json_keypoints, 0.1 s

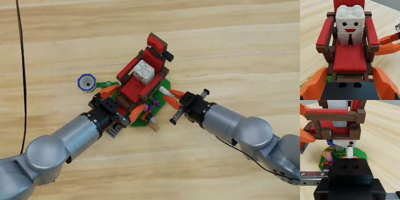R 349 -62 108, 60 62 -50, 71 -70 -1, 12. L 338 41 146, 60 -61 -51, -71 -71 1, 72. Camera 138 1 756, 30 -2 -95, -8 -100 0
{"right": {"points": [276.9, -136.6, 168.1, 337.7, -50.8, 108.0, 360.8, -73.4, 107.8]}, "left": {"points": [265.3, 113.9, 207.0, 305.4, 8.2, 145.9, 370.4, 73.1, 145.3]}}

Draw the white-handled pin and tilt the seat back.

{"right": {"points": [275.5, -137.5, 167.5, 341.1, -56.0, 107.9, 355.4, -70.0, 107.9]}, "left": {"points": [265.1, 114.0, 207.0, 310.1, 13.2, 145.9, 365.4, 68.3, 145.5]}}
